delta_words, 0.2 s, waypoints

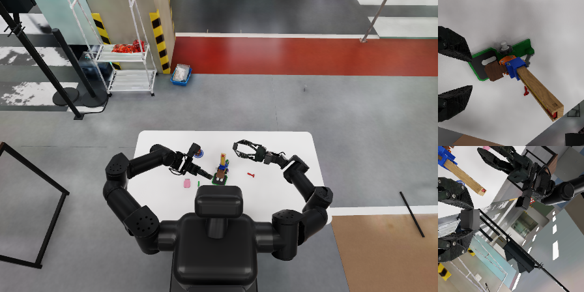R 102 1130 725, -93 6 37, 24 -66 71, 36. L -43 1287 621, 66 75 3, 59 -50 -64, 44. Camera 1384, 1 84 54, 100 -1 0

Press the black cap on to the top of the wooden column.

R left 4 up 1 tipaway 3 ccw 5 tipright 6 close 36 L right 0 open 1
